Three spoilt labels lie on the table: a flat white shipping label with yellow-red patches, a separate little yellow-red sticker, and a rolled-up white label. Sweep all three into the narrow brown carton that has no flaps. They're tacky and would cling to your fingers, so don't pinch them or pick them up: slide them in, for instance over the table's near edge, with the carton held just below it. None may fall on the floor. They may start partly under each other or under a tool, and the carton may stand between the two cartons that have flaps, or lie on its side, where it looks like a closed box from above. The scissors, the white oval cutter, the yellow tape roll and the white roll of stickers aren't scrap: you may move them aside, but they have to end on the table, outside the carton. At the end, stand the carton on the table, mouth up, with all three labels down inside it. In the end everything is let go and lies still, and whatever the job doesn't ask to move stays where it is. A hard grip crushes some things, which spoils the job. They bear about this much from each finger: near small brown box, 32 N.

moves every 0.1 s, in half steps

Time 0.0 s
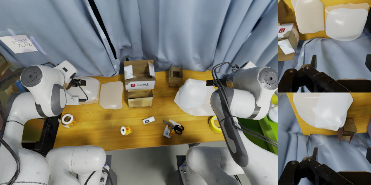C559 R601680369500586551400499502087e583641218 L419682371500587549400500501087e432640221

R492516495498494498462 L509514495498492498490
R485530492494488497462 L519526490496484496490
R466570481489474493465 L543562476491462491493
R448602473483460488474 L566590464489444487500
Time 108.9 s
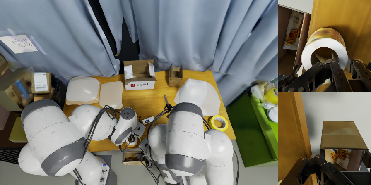C559 R512791301482598508501508400066e537629287 L488772330499600499470500595020e442613284

L426462603502488498490
L405474625500484500490
L395482632498484500490
L396484635498482500490
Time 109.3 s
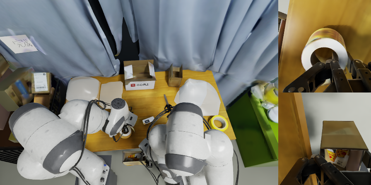C559 R512791301482598508501508400066e537629287 L477769343500600501461499592019e438613283

L400488635498482500490
L411498624496484500490
L418508615496488502490
L442528583496494502490
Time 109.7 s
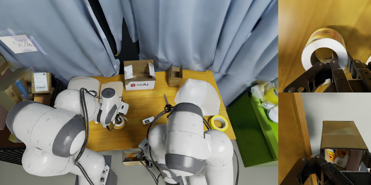C559 R512791301482598508501508400066e537629287 L463768359501600502451499587019e438614291

L460544558
L476542540
L483536534
L483522532
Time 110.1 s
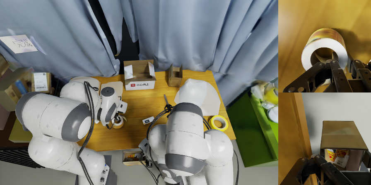C559 R512791301482598508501508400066e537629287 L462773361500600500449500586019e439615299

L483510534
L481502534502504500514
L500500500500500500511
L500500500500500500511
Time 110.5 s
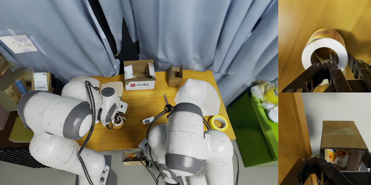C559 R512791301482598508501508400066e537629287 L462774361500600499450501586029e440615301

hold
L495498506
L493498509
L493498509
L493486509
L493476509
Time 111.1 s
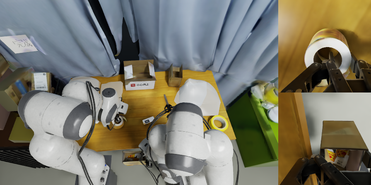C559 R512791301482598508500508400066e536629287 L463774360500600499450501587031e440615300

L493446511
L491420509
L509410509500484500500
L529410511500470500500
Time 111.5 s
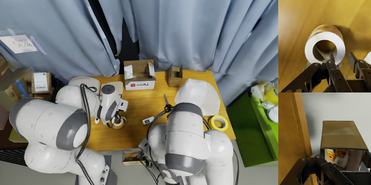C559 R512791301482598508500508400066e536629287 L463766362500600500446500584031e438614292

L573434511500438500500
L611462511498414500500
L639484514496398500500
L653498517494390499500
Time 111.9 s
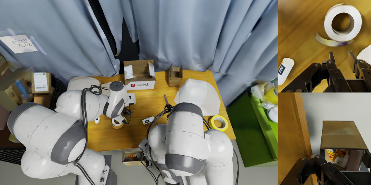C559 R512791301482598508500508400066e536629287 L475759363500600503421499561031e439613286

L657508521494386499500
L652514525492386499500
L614516523492414499500
L616518525494412501500
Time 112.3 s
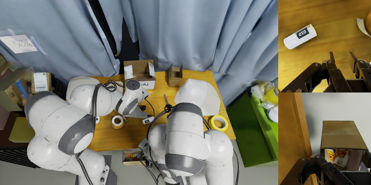C559 R512791301482598508500508400066e536629287 L496759365501600503401501513031e444615294

L616518527494410501500
L592516525494430501500
L574534521494448501500
L550552519496462504500
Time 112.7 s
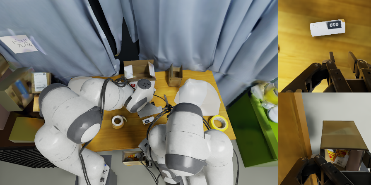C559 R512791301482598508500508400066e536629287 L511761366502600502404502473031e449618304

L528558519496474504500
L516556520498486502500
L508540521500494500500
L504526522
